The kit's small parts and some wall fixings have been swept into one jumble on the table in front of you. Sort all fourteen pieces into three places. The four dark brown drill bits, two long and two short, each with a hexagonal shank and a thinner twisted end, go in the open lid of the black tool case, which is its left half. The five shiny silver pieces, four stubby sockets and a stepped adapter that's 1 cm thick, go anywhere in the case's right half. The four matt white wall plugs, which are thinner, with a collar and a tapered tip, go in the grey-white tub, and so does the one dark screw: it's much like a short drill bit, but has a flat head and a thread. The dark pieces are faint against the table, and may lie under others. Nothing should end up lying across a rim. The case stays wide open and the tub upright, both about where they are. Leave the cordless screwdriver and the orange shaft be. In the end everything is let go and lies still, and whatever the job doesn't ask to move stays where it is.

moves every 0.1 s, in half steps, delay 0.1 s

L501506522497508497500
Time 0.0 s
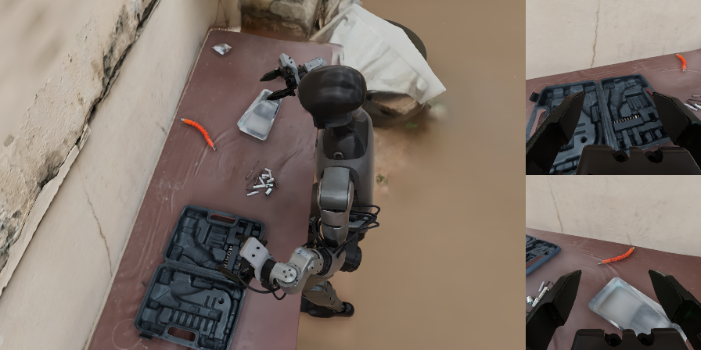C556 R498733488407529477478507597082e564741467 L477734351418530548549496587082e543745353

L504510546497514495500
L505514571494522491500
L505518581492524490500e513494493
L505516571490522492500e512492487
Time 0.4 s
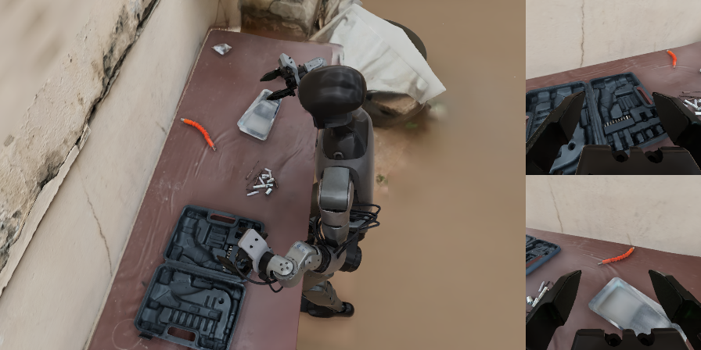C556 R498733488407529477478507597082e564741467 L478736360423533555557496582082e544746354

L506514576492526491500
L505514581492526493500
L505512571492524493500
L507516570490524492500
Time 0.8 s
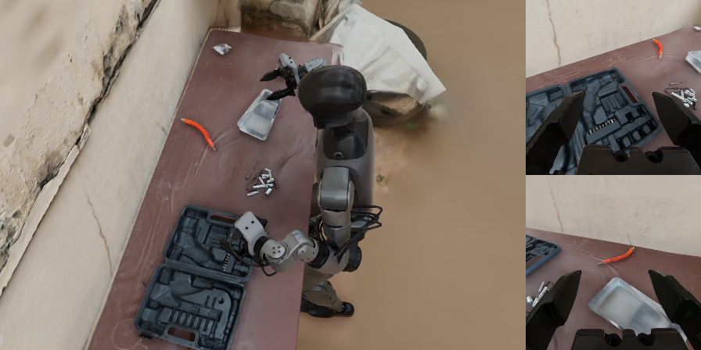C556 R498733488407529477478507597082e564741467 L478739373434540563568496574082e544745352

L505518572488526492500
L504516558490520494500
L505520560488522492460
L504522567486526493460
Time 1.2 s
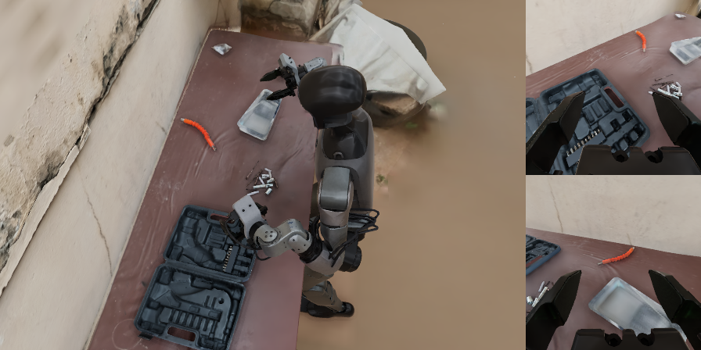C556 R498733488407529477478507597082e564741467 L479741385445545570578496563076e540744351

L505518550489520494460
L505522550489520494476
L504526556486524493488
L503528569482530494500
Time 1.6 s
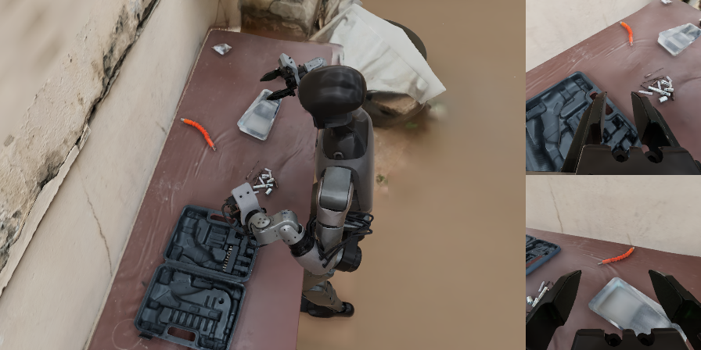C556 R498733488407529477478507597082e564741467 L480744395458552574586497551028e534743351

L506534568482532492500
L505534562482532492500e446480504
L504534558482530494500e446478507
L509532560482534494500
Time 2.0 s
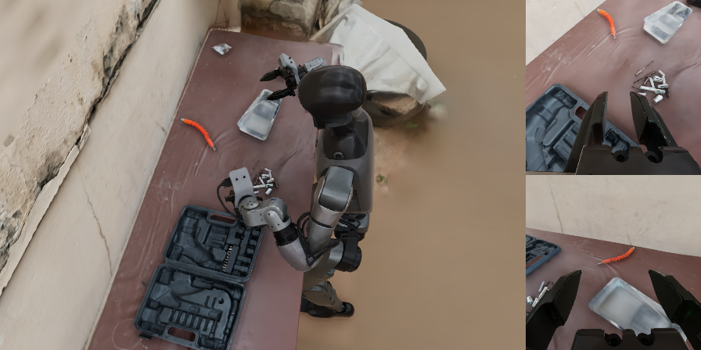C556 R498733488407529477478507597082e564741467 L481749407474561575594498534026e524741353

L508532558483534496500
L507530550483534497500
L506530548483532497500
L503526544482532500500
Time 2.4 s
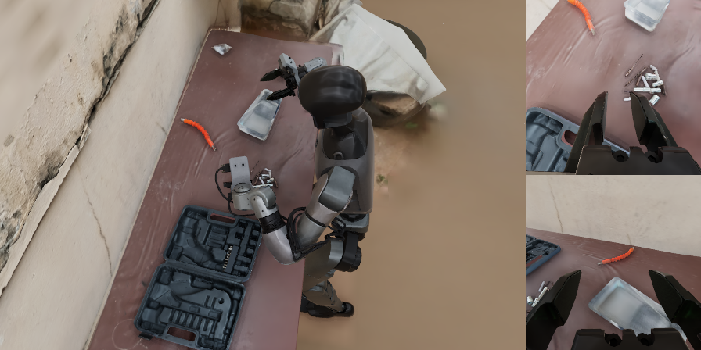C556 R498733488407529477478507597082e564741467 L482754417491568572599498514026e514737356

L501524541482532502500
L499524535482534504500
L499522535484534503500
L497518531485534505500
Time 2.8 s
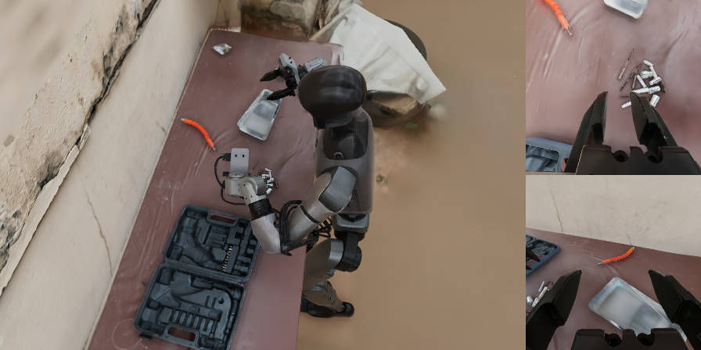C556 R498733488407529477478507597082e564741467 L484759425506576565600497494026e507733361

L496514529485532505500
L494508518489520506500
L495506515491520506500
L493502514491520508500
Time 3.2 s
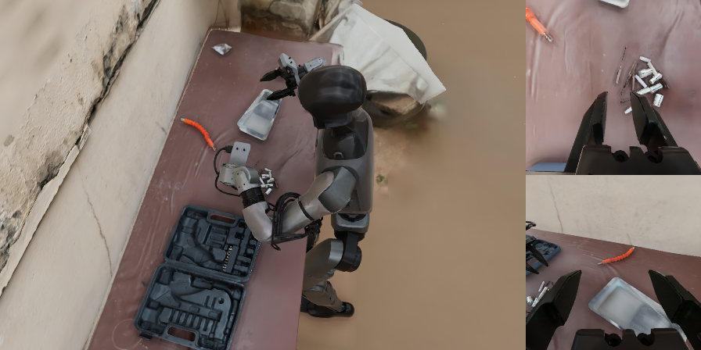C556 R498733488407529477478507597082e564741467 L485762429516581556597497478026e502730366

L489498517491520508500
L491500514491522508500
L491500514492524510500
L491498514492522510500
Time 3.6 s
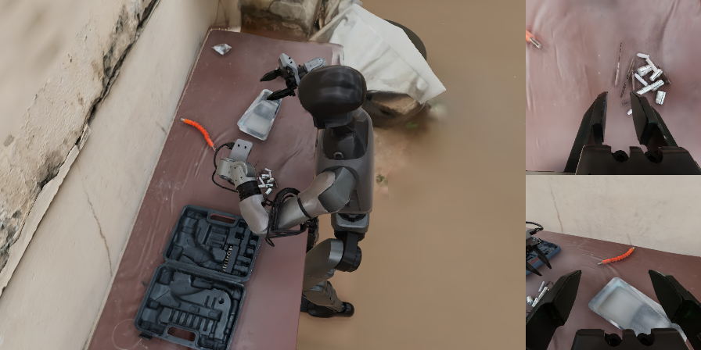C556 R498733488407529477478507597082e564741467 L485764431522585548593497464026e500727370

L490496512496516509500
L490496512497510507500
L490494510499506506500
L488490509501502506500
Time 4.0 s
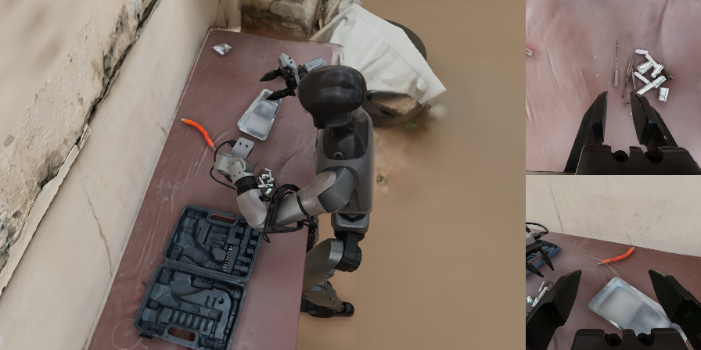C556 R498733488407529477478507597082e564741467 L486766432524587544590497457026e499726372

L489488506503500505500
L489486506503500505500
L489486506503500505500
L489486506503500505500
L491488506503500505500
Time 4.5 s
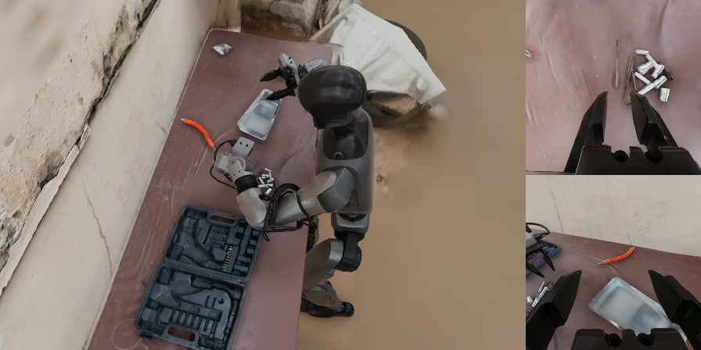C556 R498733488407529477478507597082e564741467 L485766433524587543590497457026e499726373

L493490506
L497494505
L498496502
hold
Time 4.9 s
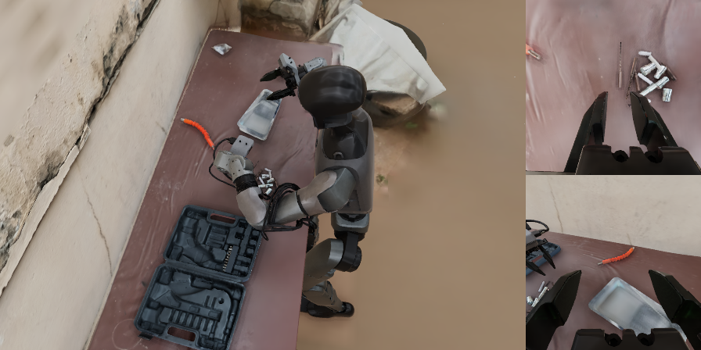C556 R498733488407529477478507597082e564741467 L484764433522587544590499456026e498725373

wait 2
L503504503500500500490
L505508505500500500490
L506512507500500500494
L508514507
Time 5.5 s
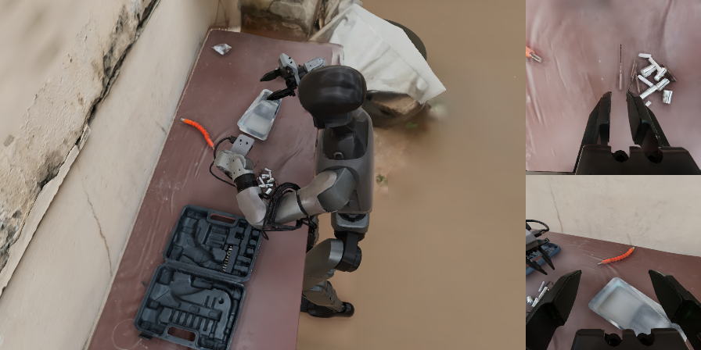C556 R498733488407529477478507597082e564741467 L485764434522587545590500456017e498726374

L508516507
L508518507
L507518505
L509518504
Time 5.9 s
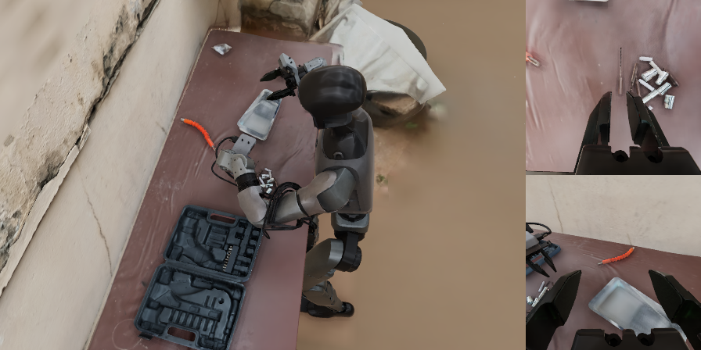C556 R498733488407529477478507597082e564741467 L486766436522587545590501456017e499726375

L509518504
L507518505
L508518507
L508516507
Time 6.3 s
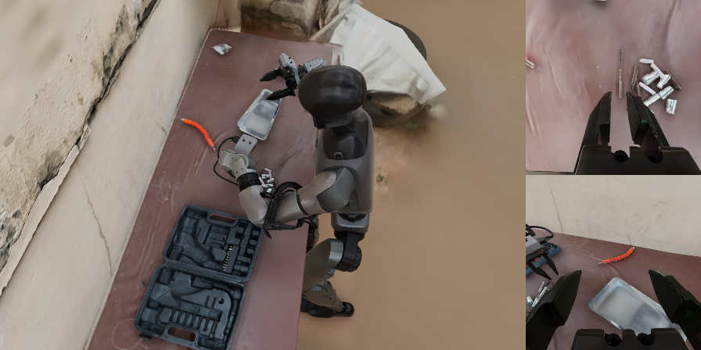C556 R498733488407529477478507597082e564741467 L487767437521587545590500456017e499727376

L510516506
L507516503
L507518503
L506520501
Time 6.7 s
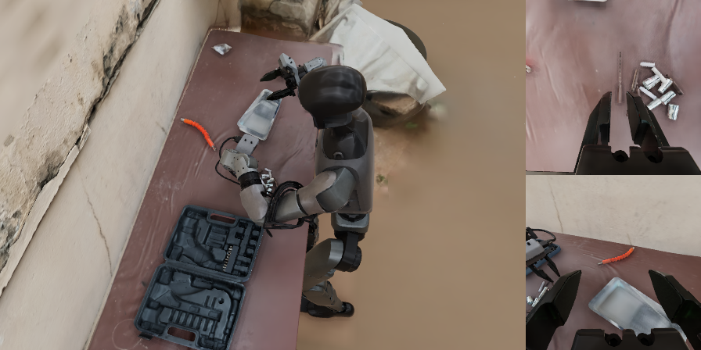C556 R498733488407529477478507597082e564741467 L488769439521587545590500457017e500728377

L509520502
L507520503
L507518503
L506518501
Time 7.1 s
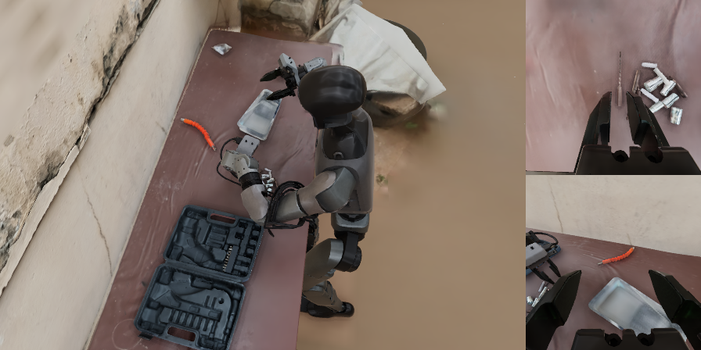C556 R498733488407529477478507597082e564741467 L488771439521587545590500457017e501729378

L506520499
L504522499
L504516499
L504514499
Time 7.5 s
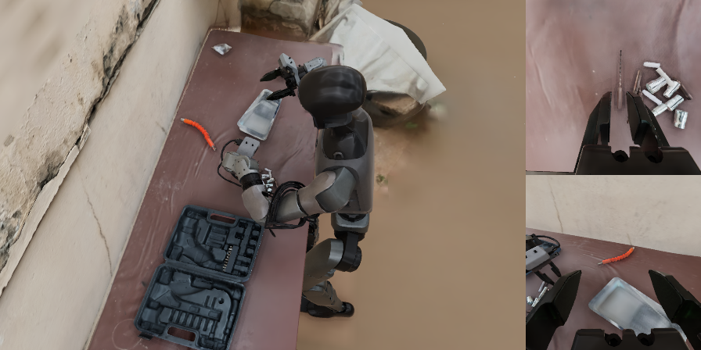C556 R498733488407529477478507597082e564741467 L488773440521587545590500457017e501730378

L506514499
L506518499
L504516499
L504516499
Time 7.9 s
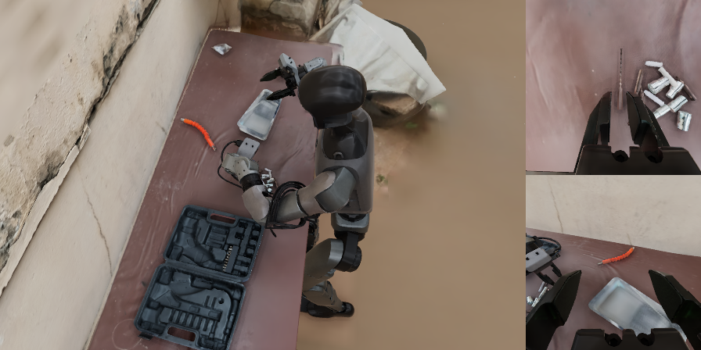C556 R498733488407529477478507597082e564741467 L488775440521587545590500457017e502731379

L503516497
L505516497
L505516497
L506516499
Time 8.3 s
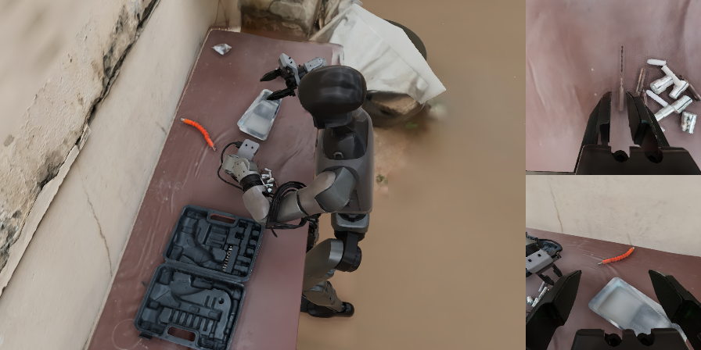C556 R498733488407529477478507597082e564741467 L488776440521587545590500457017e502731379

L506516499
L506516499
L506516499
L506516499
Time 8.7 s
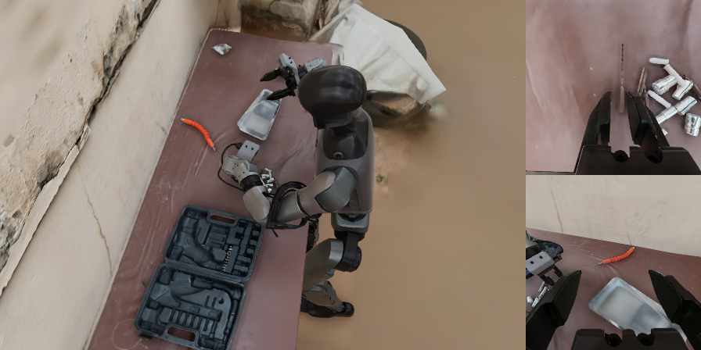C556 R498733488407529477478507597082e564741467 L488778440521587545590500457017e502731379

L506516499
L500500500500500500500
L500500500
hold
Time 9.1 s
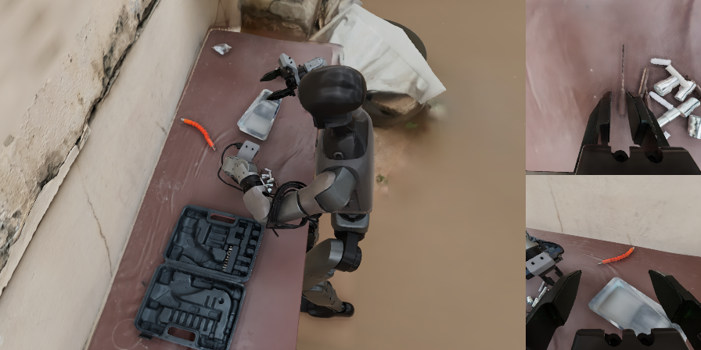C556 R498733488407529477478507597082e564741467 L488778440521587545590501457017e502732379

hold
hold
L505502497
L509502496498502498500
L512502497498502498483
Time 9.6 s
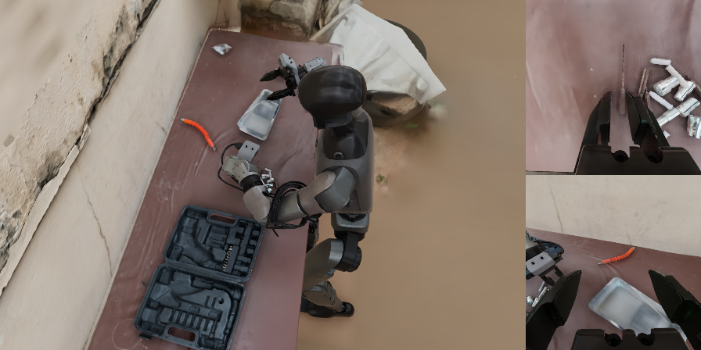C556 R498733488407529477478507597082e564741467 L488778440521587545590501457017e502732379

L507506494498500498483
L505504495498502498494
L503506495
L503506495
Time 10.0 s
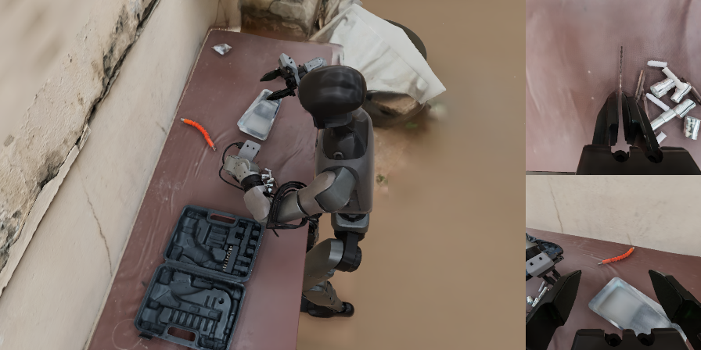C556 R498733488407529477478507597082e564741467 L489778440522587545590500456005e503732379

L502504498
L502498498
L502492498
L498474492
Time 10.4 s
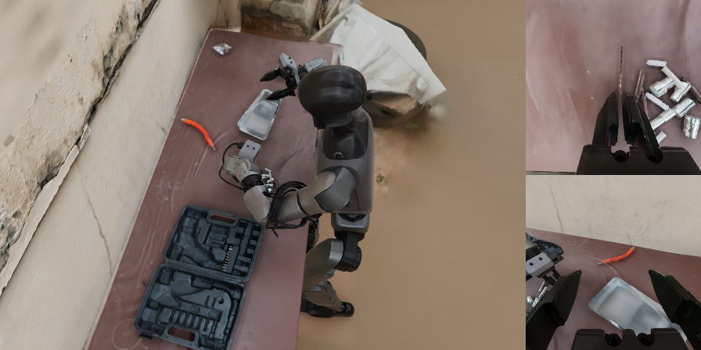C556 R498733488407529477478507597082e564741467 L489778440522587544590500456005e502731379

L496458491
L490442480
L488434474
L492452481
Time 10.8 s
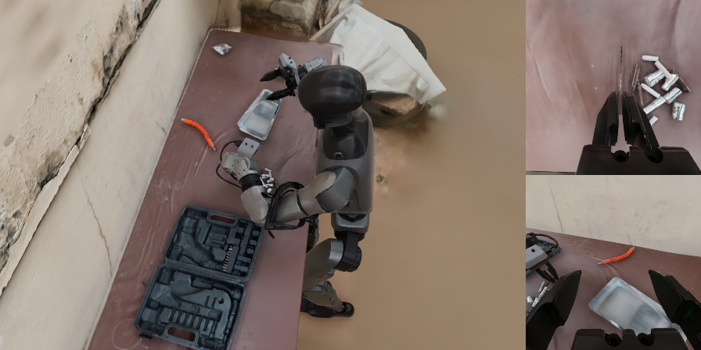C556 R498733488407529477478507597082e564741467 L487772436521588543590500456005e501729377

L501474496
L505490503
L503492503
L500494502
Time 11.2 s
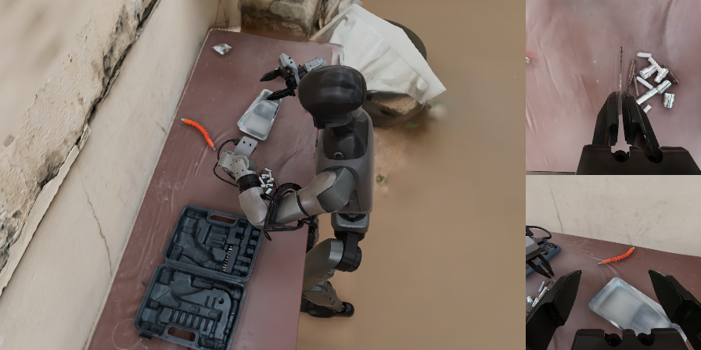C556 R498733488407529477478507597082e564741467 L487768435521588543590500456005e499727375

L500494502
L500496502
hold
hold
